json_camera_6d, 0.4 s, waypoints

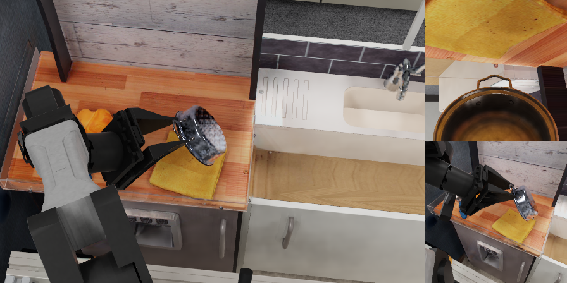R -55 -14 1014, 73 -6 69, -39 -86 33, 34. Camera 1128, 0 -44 -90
{"arm": {"position": [-0.055, -0.014, 1.014], "rotation": [-0.570, 0.503, 0.650, -0.386, -0.862, 0.328], "gripper": 0.034}}

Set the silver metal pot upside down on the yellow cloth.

{"arm": {"position": [-0.057, -0.005, 1.037], "rotation": [-0.473, 0.591, 0.654, -0.447, -0.800, 0.400], "gripper": 0.028}}
